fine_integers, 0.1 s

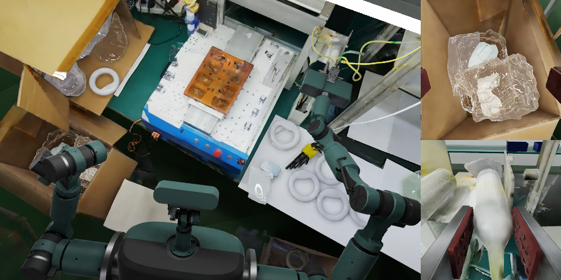R 708 -414 362, 92 -26 -28, -27 -96 0, 26. L 314 584 106, 34 55 -76, 85 -53 1, 86. Camera 132 -67 1275, 28 4 -96, 13 -99 0
70847,-41437,36233,23627,-3311,17779,2613,31419,58449,10614,-23367,-13052,-8583,8600

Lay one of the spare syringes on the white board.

70021,-40813,36628,23586,-3340,17773,896,31418,58450,10614,-23387,-13042,-8600,8520
